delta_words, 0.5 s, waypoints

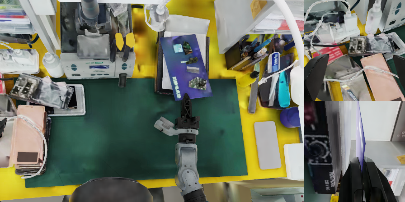R 216 770 160, 2 5 100, 1 -100 5, 2. L -270 662 84, 28 56 78, 94 1 -34, 82. Camera 846, 15 97 18, 99 -15 0

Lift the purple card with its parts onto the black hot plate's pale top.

R down 5 away 5 tipaway 0 close 1 L right 0 tipaway 0
